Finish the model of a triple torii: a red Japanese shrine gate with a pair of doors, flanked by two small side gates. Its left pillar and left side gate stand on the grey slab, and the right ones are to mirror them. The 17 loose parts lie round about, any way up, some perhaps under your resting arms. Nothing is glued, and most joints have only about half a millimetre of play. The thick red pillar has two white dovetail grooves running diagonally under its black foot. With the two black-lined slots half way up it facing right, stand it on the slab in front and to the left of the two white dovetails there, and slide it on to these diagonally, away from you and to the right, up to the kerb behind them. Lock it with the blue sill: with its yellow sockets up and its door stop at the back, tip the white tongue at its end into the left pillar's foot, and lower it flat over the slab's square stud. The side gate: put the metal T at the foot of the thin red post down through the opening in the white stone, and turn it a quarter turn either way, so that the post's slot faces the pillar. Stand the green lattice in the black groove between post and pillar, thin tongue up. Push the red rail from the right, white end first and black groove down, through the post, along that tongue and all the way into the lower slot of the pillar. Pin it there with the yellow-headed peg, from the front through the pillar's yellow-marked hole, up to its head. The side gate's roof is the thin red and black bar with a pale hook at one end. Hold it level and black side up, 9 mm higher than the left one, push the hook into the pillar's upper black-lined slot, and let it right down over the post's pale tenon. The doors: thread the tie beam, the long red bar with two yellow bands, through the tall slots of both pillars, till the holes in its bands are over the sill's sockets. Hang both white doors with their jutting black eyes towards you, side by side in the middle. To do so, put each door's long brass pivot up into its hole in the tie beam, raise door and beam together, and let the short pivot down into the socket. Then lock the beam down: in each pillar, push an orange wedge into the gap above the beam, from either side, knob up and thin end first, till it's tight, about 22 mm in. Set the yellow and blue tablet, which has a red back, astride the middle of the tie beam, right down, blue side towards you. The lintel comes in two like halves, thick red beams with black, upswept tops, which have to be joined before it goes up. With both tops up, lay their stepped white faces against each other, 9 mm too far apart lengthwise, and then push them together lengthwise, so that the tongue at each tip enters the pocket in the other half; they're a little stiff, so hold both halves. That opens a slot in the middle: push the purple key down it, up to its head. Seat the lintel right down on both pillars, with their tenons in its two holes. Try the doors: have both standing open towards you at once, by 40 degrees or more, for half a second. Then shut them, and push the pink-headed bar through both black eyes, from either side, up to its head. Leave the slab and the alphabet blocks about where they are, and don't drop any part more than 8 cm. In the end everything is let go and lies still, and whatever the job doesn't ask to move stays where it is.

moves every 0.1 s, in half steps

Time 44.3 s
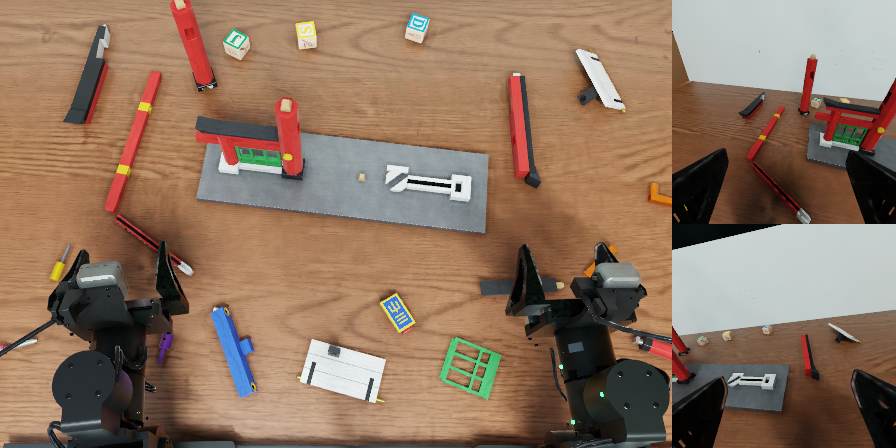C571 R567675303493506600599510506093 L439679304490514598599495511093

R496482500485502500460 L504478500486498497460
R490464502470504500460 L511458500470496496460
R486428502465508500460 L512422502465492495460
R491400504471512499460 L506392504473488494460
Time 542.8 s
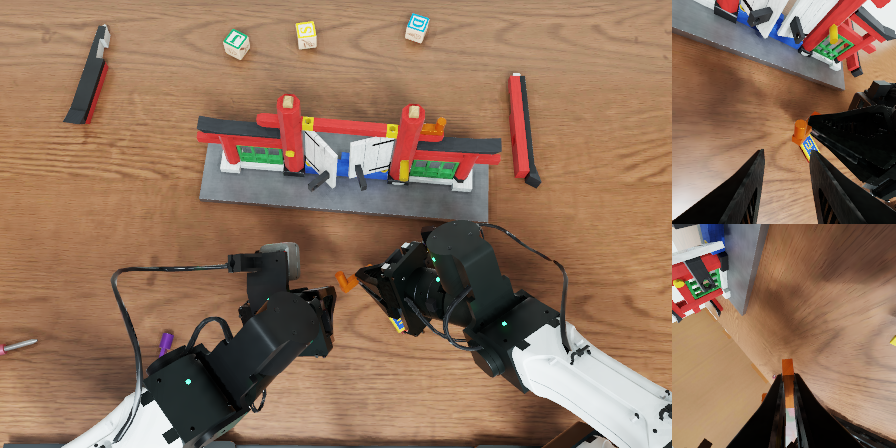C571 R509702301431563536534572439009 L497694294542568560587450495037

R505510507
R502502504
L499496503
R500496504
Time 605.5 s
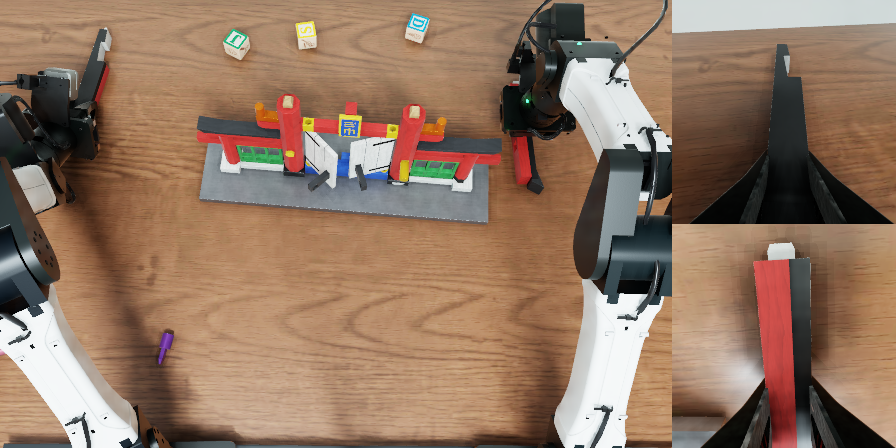C571 R575721365501598519600500498024 L405720374514553584599498485026

R485372522519488498490 L523438442496514502490
R476354525525482498490 L526440439499518503490
R465340526530476498490 L531442435502520504490
R469364524528480499490 L521448458507516506490
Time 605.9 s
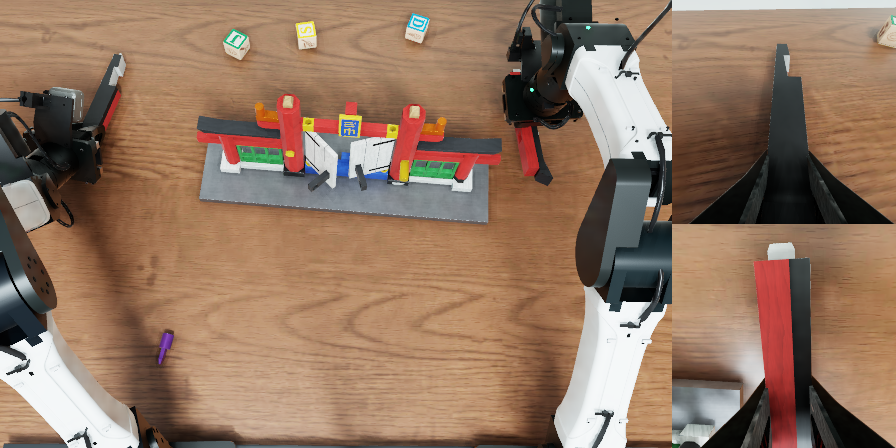C571 R573710365500598522600499505024 L410718362520559578598494479026

R465368519528478499490 L521448458507518506490
R473390514522482499490 L515452470507516506490
R467384510523478499490 L520446455506518504490
R460374508528474499490 L527446445506520504490
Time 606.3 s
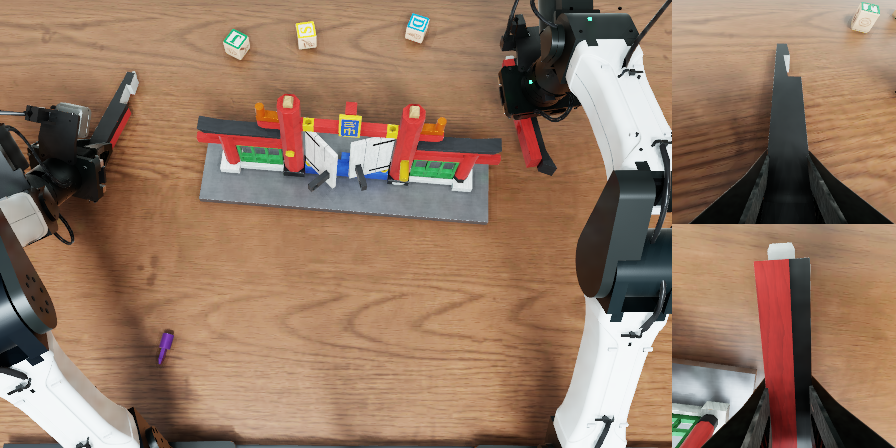C571 R569703365499597525599497514024 L415716354526562574596492473026

R454362504530468498490 L533444434506524504490
R460376502526474500490 L526448454509520505490
R462388497525474498490 L527448456511522504490
R460394493525472498490 L533450449508524503490
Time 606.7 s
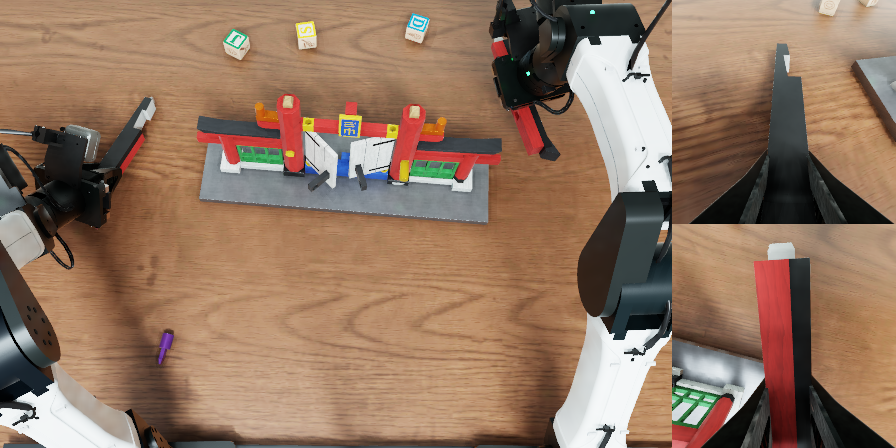C571 R564693365497595533596494526024 L420715343533565568593488466026

R456390488524468496490 L536446437507526501490
R462404488521474498490 L526446459512522503490
R462412483521474498490 L527448460514522503490
R465416478521472498490 L535452450511524500490
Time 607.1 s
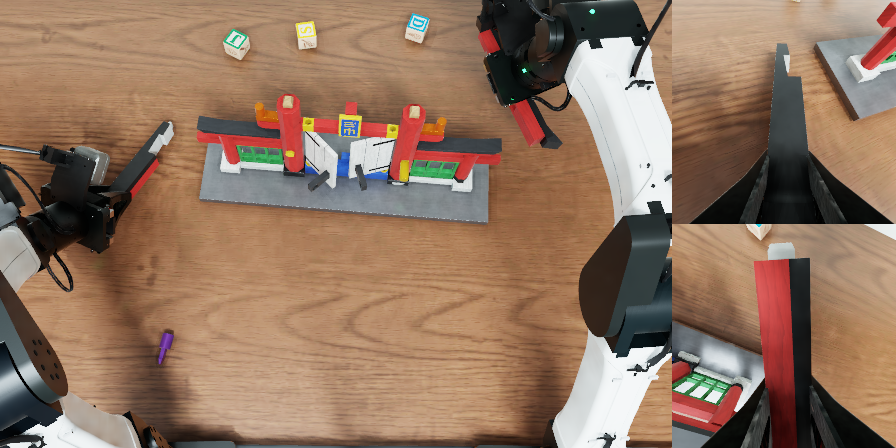C571 R560685364495592538592489538024 L426712332541567562589484458026

R459412474521468498490 L543452438508526499490
R464414481521474498490 L530450459513522501490
R463418479523474497490 L532450462515524500490
R463424475523472497490 L539454455512526497490
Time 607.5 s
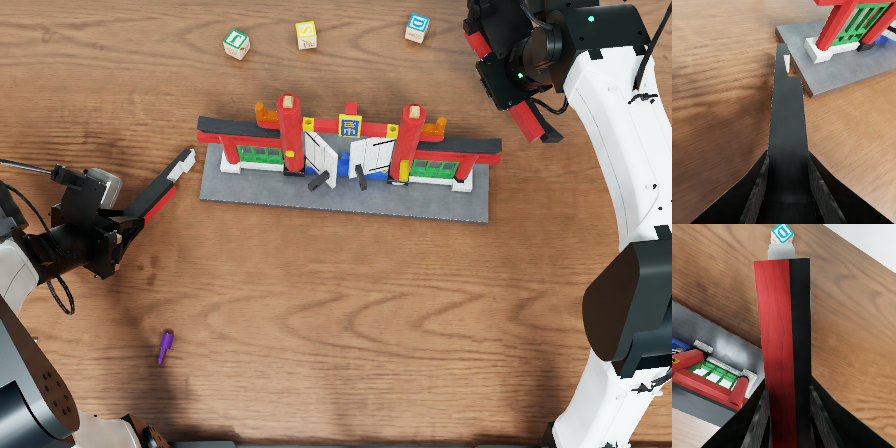C571 R555679362492590542586484548024 L433710322549568555584478451026

R461422471523468497490 L548454445509528496490
R466426477521474498490 L534454464514524498490
R466426476521474498490 L538454466516524497490
R464430472523472497490 L546454461513526494490
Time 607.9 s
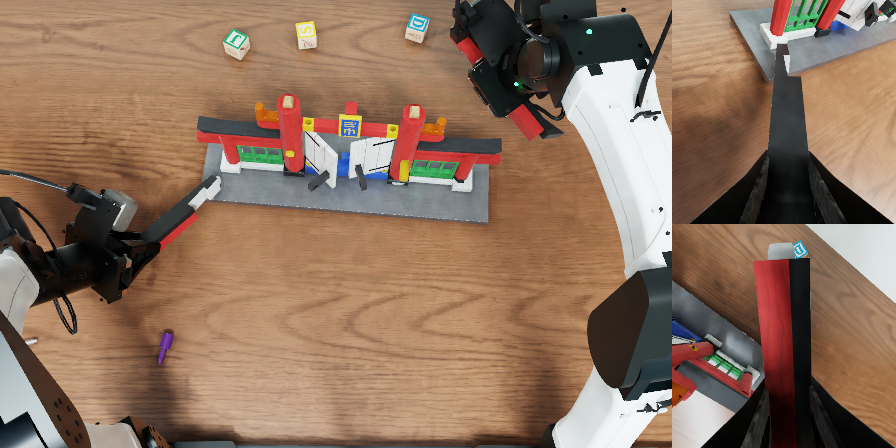C571 R551674359490588546579479558024 L440707312558568546577472443026

R462430466523470497490 L558454453511530491490
R468432470521474498490 L546456471515526494490
R467432468523472497490 L553456477515528489490
R464434466524470496490 L565454474512530486490
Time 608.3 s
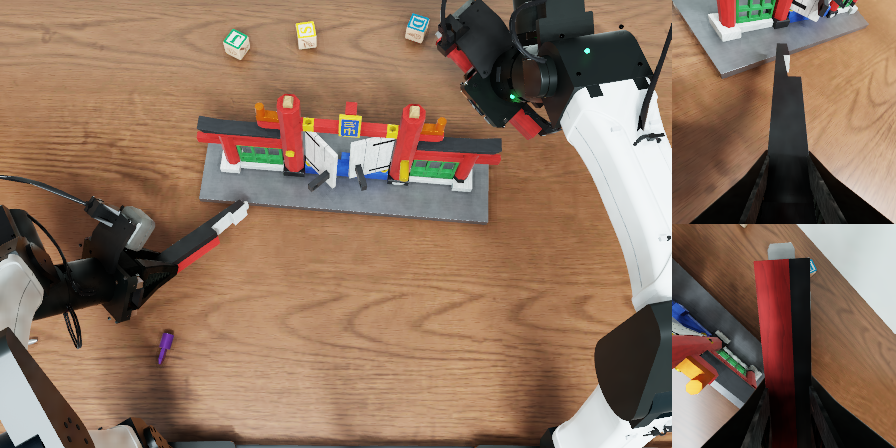C571 R547670355486585551570472566024 L448704304567565535568465435026

R461436460524468496490 L571452474511530485490
R460436456526466495490 L574446486512530482490
R461438454526464495490 L579444492509530476490
R464444457524466494490 L574446499509526476490
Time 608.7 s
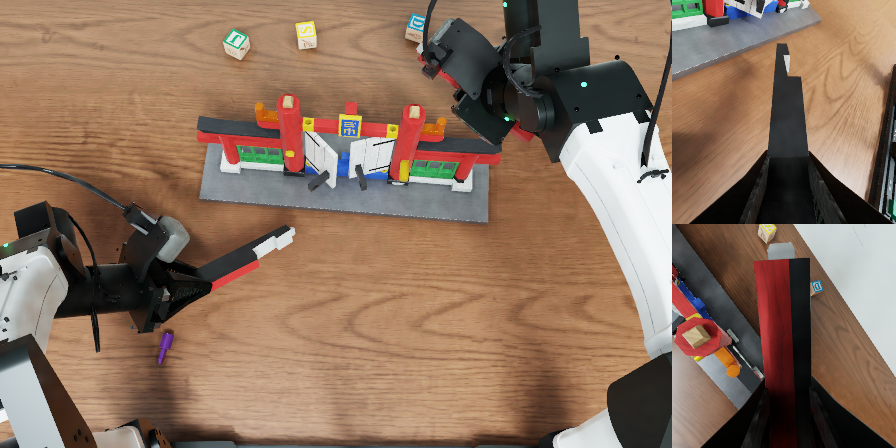C571 R541666350481581555558464573024 L461701298578560520553456427026

R464448457525466493490 L572444515511522476490
R466454456525466493490 L576442524510520472490
R467456453524468494490 L579440527504518470490
R464458446527464493490 L576442524502512473490
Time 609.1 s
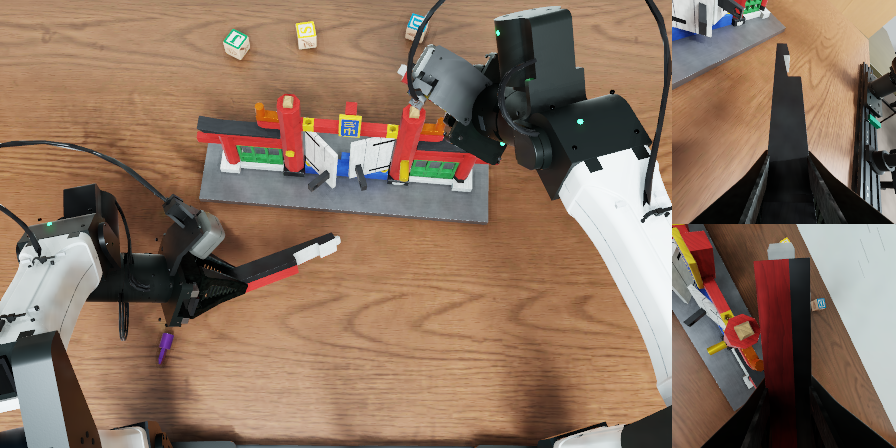C571 R537665345476577559544454577024 L474696298585552508537452421026

R461462439533460490490 L574442521503506477490
R459470430535456490490 L549448518501500482490
R461476430535454490490 L527454508498496486490
R466486430536454487490 L511462506500496489490
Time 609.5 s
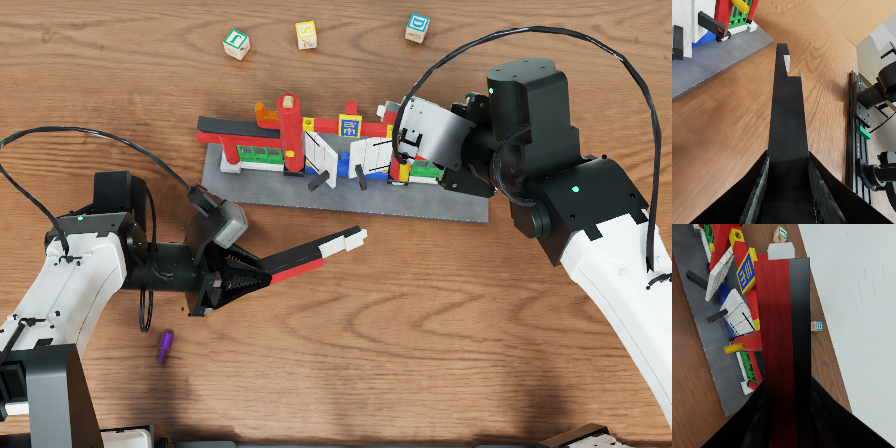C571 R531665336467569565525440576024 L480694299587548506534448421026

R467494429536456487490 L508466508504498489490
R469504426535456485490 L508468508507500491490
R469510428538456486490 L508468508509500492490
R472524429536458487490 L508472508508500492490
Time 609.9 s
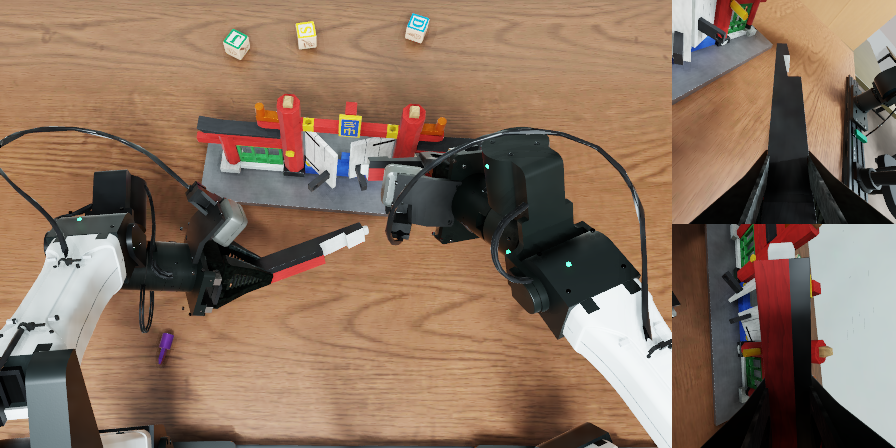C571 R527670325458560568504426568024 L481692300589546507533448421026

R475534432535460485490 L505478507507500495490
R482522447526470489490 L502488506
R483524460522476491490 L501492506
R483520470522480495490 L500496504
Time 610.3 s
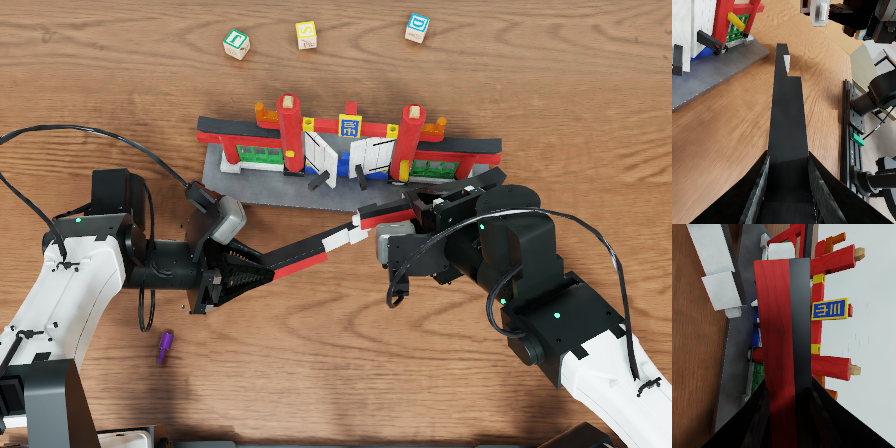C571 R524679318452555568490419558024 L481690300589544508532448421026

R485526470520482496490 L500498504
R488524472516484497490
R491510478514488498490
R486500487511490500490
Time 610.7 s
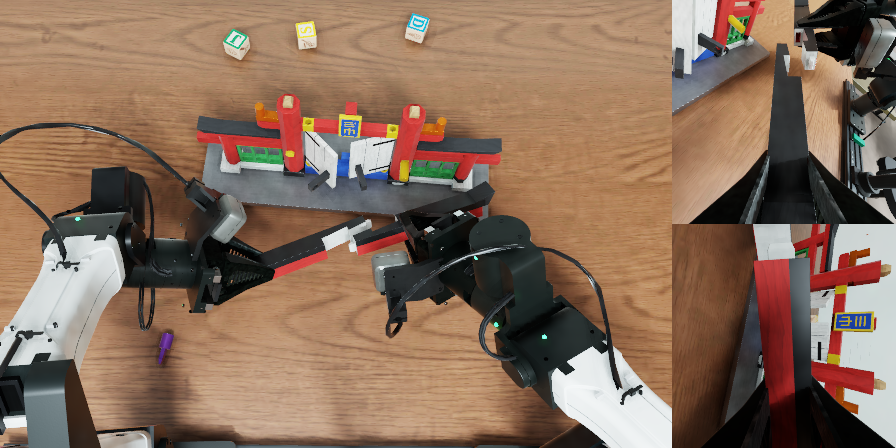C571 R523686314449553568483417552024 L481690300590544508532449420026

R480492493510492502490
R480490498508496503490
R483502496
R486506497504500500490
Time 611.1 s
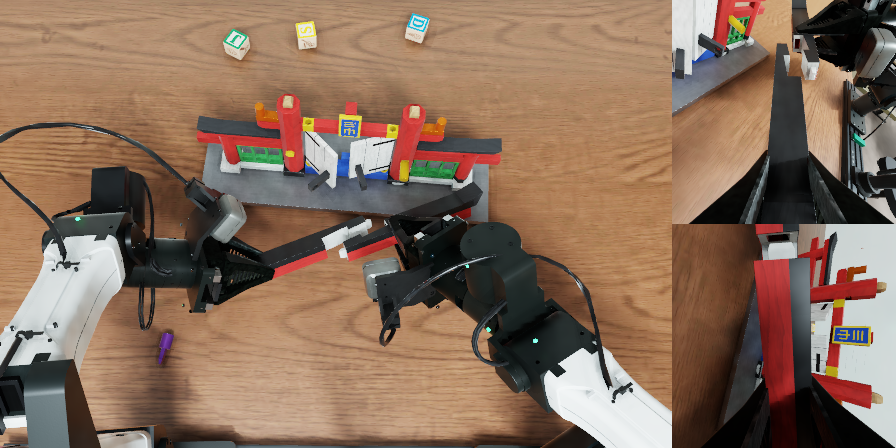C571 R519687314446551567482415549024 L481690300589544508532449420026

R487504501
R489502500
R494498501
R498492501
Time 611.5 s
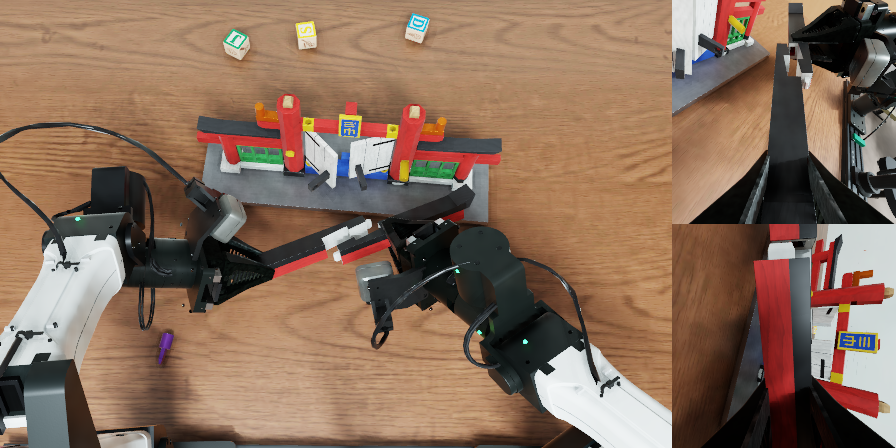C571 R518689314446551568481415548024 L481690300589544508532449420026

R498490501
R498488501
R498488501
R498490501
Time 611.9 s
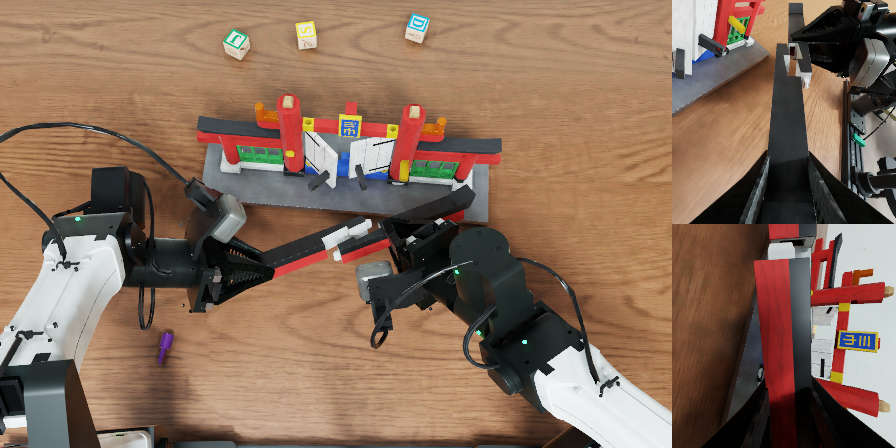C571 R518689314447550568481415549024 L481690300589544508532449420026

R498490501
R498490501
R500492500
R500492500
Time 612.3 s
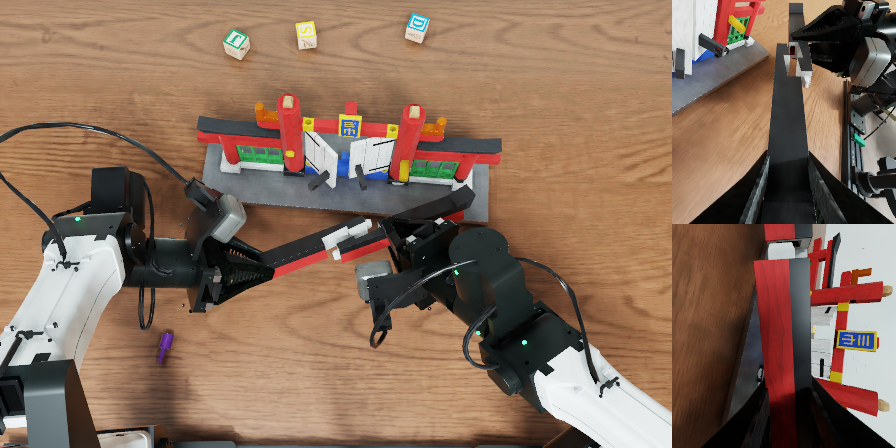C571 R518688314447550568482414549024 L481690300589544508532449420026

R500492500
R500494500
hold
hold
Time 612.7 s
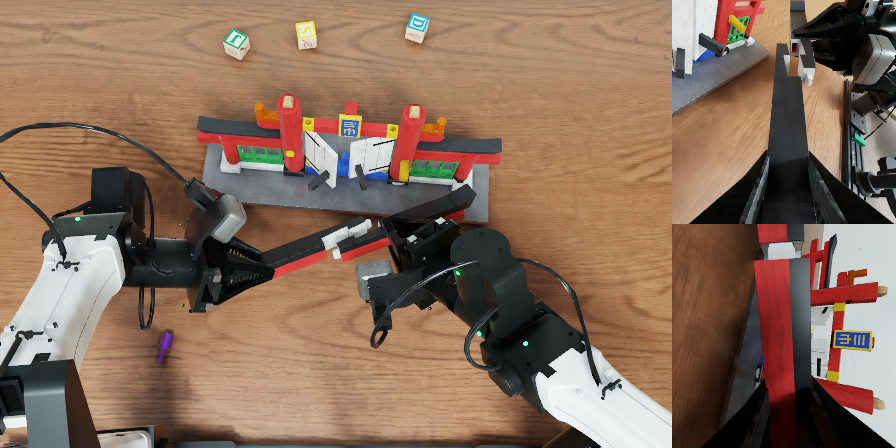C571 R518688314446549569482414548024 L481690300589544508532449420026

hold
R496500502500498500490 L501498497
R494502502 L503498497503502501490
R496504506 L504496494
R497506508 L504496494
R498510510 L501496493
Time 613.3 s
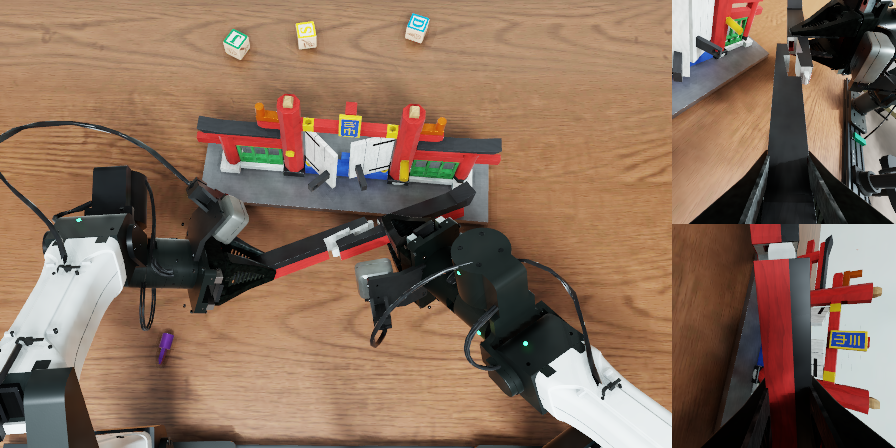C571 R517687314446548569483413547024 L482689300589544508532451419026

R498512510 L503498492
R498512512 L502500490
R498508512 L502500490
R497508508 L502502490
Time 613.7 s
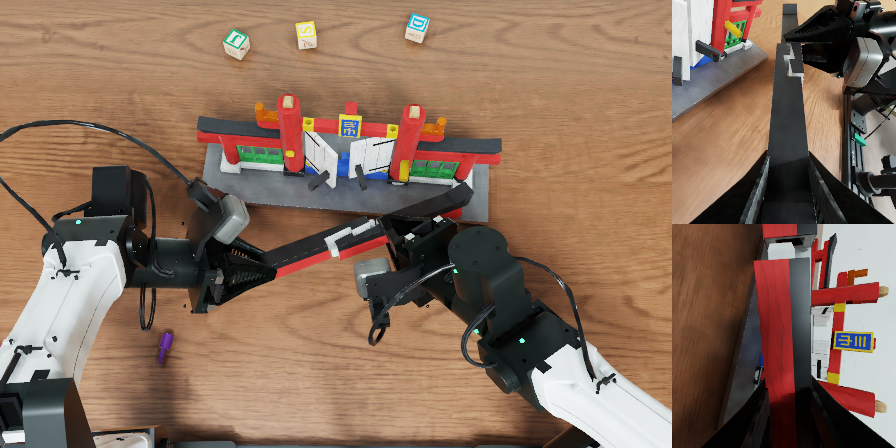C571 R517688315446549569483414547024 L482688300589545508532452419026

R494504507 L502504490
R494504507 L502506490
R496504506 L501506491
R496504506 L500508489
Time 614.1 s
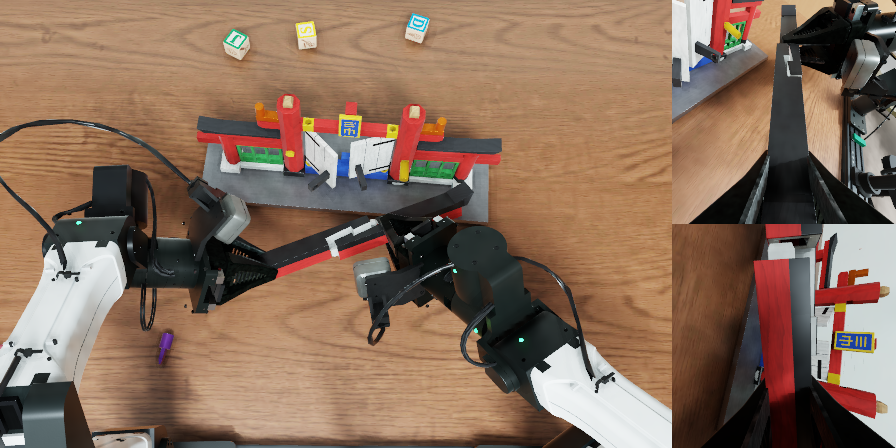C571 R517688315446549569483414548024 L482688300589545508532452418026

R496502506 L500508489
R496504506 L500508489
R496500506 L500508489
R496496506 L499506492
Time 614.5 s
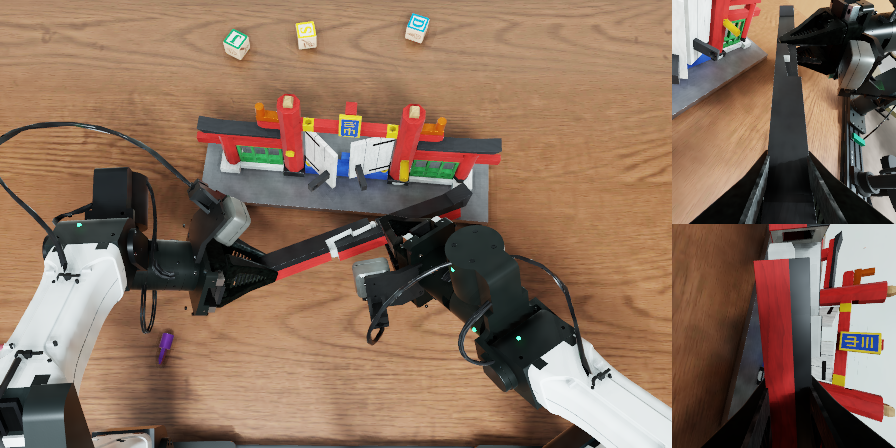C571 R517690315447550568482414549024 L482688299589545508532451419026

R496492506 L500504496
R496492506 L500502496
R496490506
R498490505
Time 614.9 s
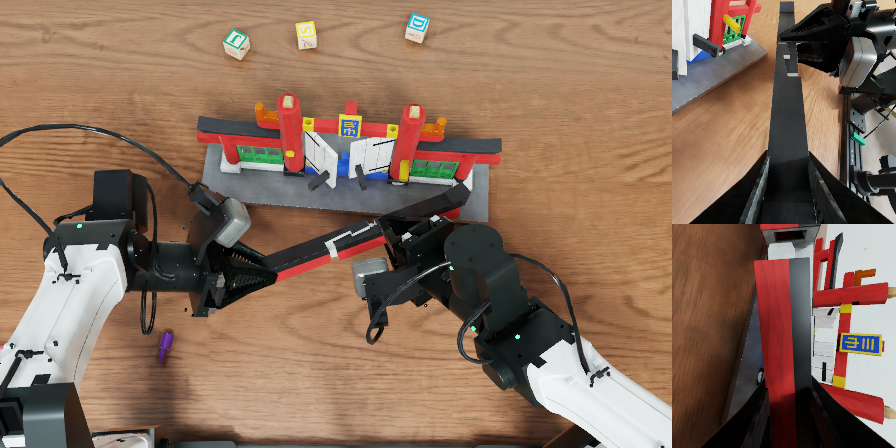C571 R517689315446550568482414548024 L482689299589545508533450420026

R500492504
hold
L501496502
L501496502
L501496502
L501496502
L501496502
L501496502
L501496502
R501504497 L503496501
R501504497 L503494501
R501504497500498500490 L503494501
R498506496 L503494503
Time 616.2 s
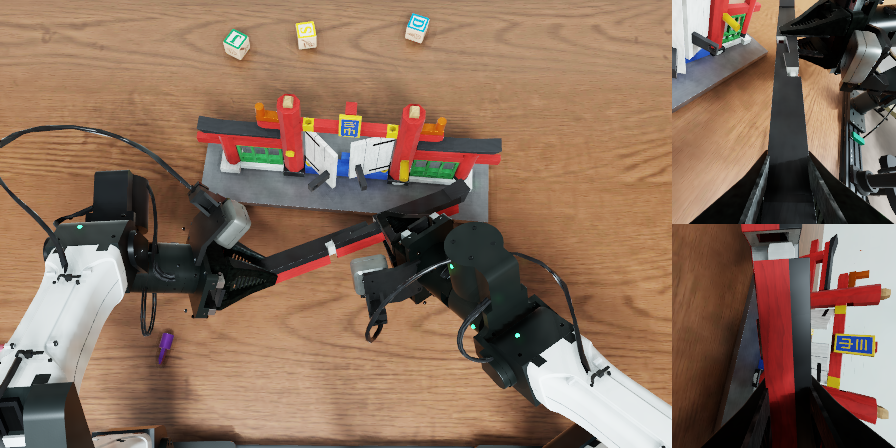C571 R516688316446549568482414547024 L482689299589545508532450420026

R498506494 L504496505
R498506494498498501490 L504496505
R495506493497496503490 L507496506501502497490
R492508491497494503490 L508496508501504497490
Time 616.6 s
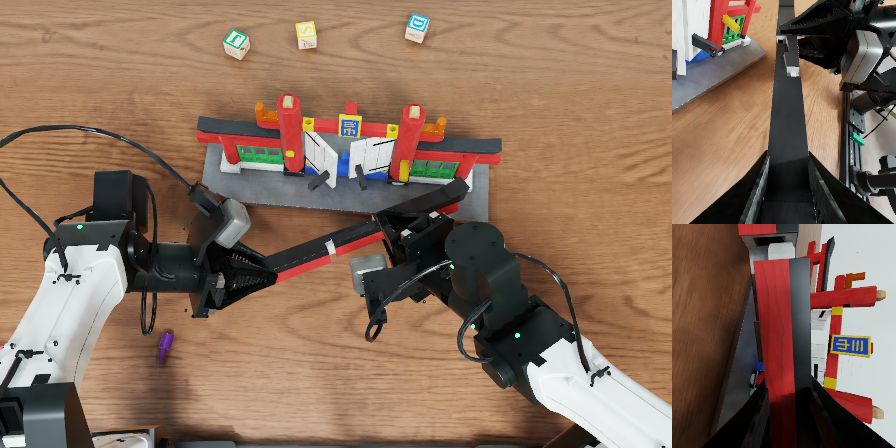C571 R516688316445548569482413546024 L482689299589545508532450419026

R491508489495492504490 L508498508500504496490
R491508489493492505490 L508498509502506495490
R482506484493486505490 L510496509502506495490
R473504477494482507490 L511494511504506494490
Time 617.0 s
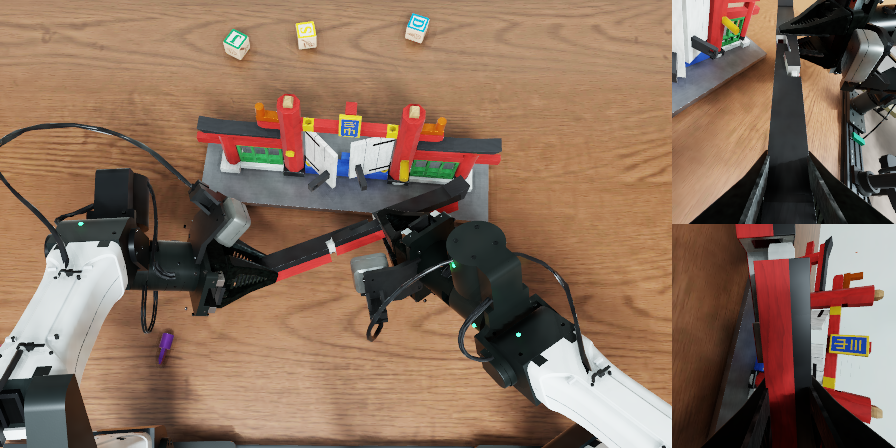C571 R516687316445547569483413546024 L482689299589544507531451419026

R471502473494484507490 L512490508502502495490
R469502472495486504490 L513488505502500495490
R469500472495488504490 L513486501501498497490
R467500468495488504490 L514486496499496498490
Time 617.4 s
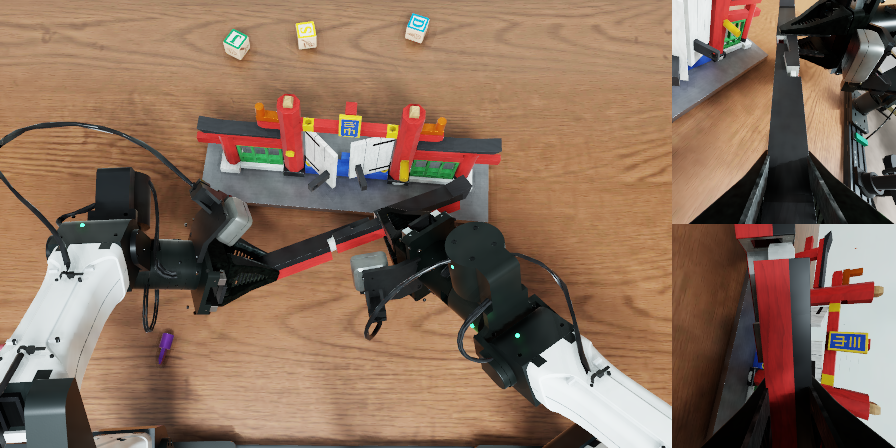C571 R517687317447547571483413546024 L483689300589545509532453418026

R467500468494482507490 L512486497498498496490
R465502469492478508490 L511488500496502491490
R465504469491474508490 L510492502496506491490
R465504469491472510490 L509494505497508488490
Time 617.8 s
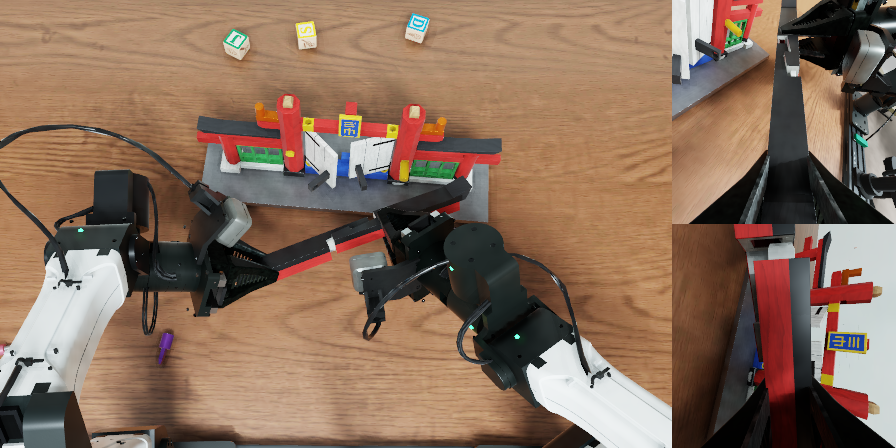C571 R516687316446547570483413546024 L483688299589545509533452419026

R471506473492478508490 L509494507499506492490
R474506474494486502490 L511494504501502497490
R480508478494490502490 L508494503
R484508483494492502490 L506496499497500499490
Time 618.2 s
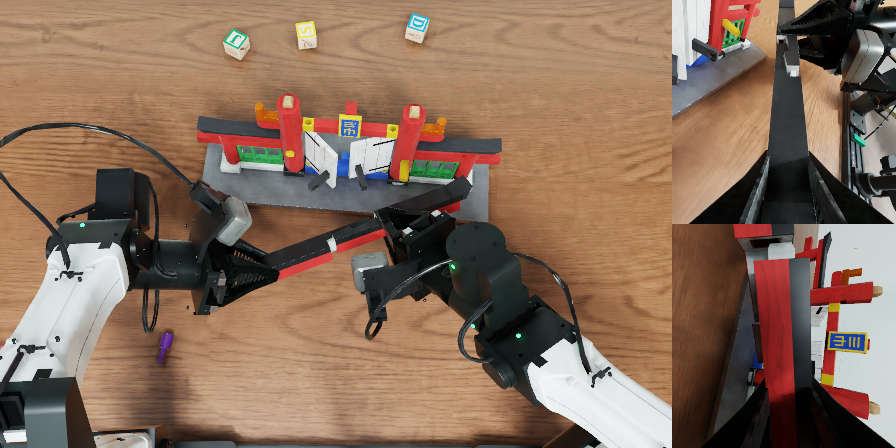C571 R517687316446547570483413546024 L483689300590544508531451419026

R489510485494494501490 L504498498496498500490
R493510488496496500490
R498512490496498500490 L501500497494498502490
R499512492
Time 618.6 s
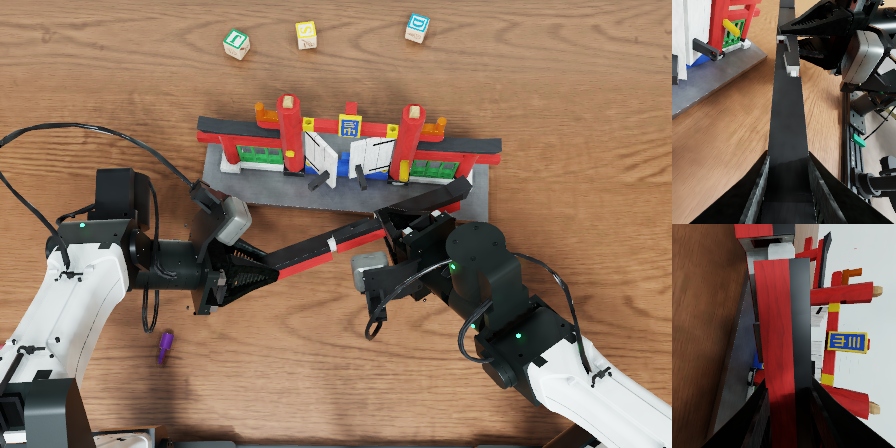C571 R517687316446547570483413546024 L483689300590544508531451419026

R499512492
R498512490
R498512490
R498512490
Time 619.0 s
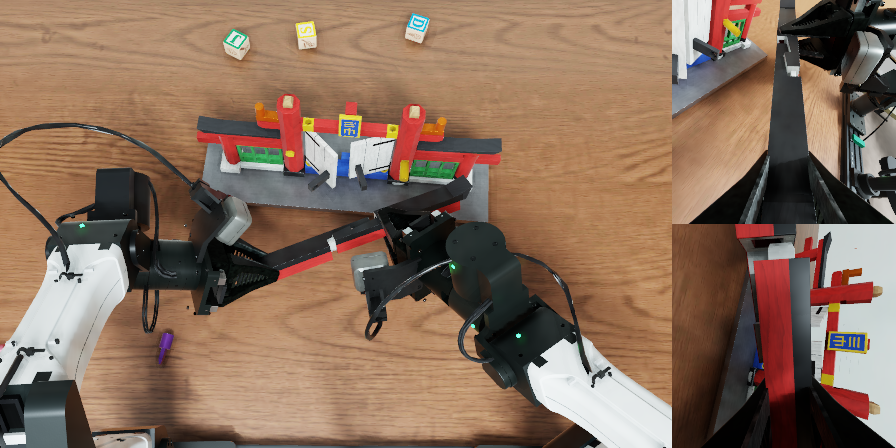C571 R517687316446547570483413546024 L483688300589544508532450419026

R499512492
R499512492
R499512492
R499512492
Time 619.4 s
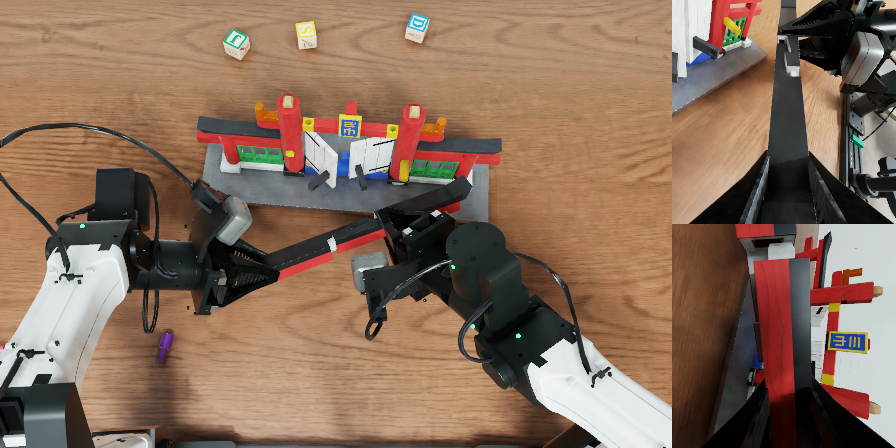C571 R517687316446547570483413546024 L483688299589545508532449420026

R499510492
R499508492
R498506494
R498504494
